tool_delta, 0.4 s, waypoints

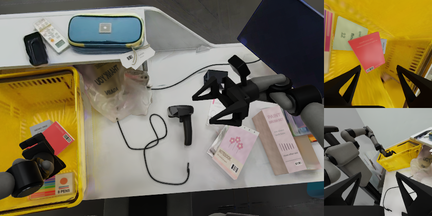R 111 553 199, -93 -1 -37, -34 47 81, 89. L -362 763 140, -36 73 58, -37 -68 63, 89. Camera 896, 1 94 34, 100 -1 0

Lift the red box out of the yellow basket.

R496498502498546537500 L499501501499500500500
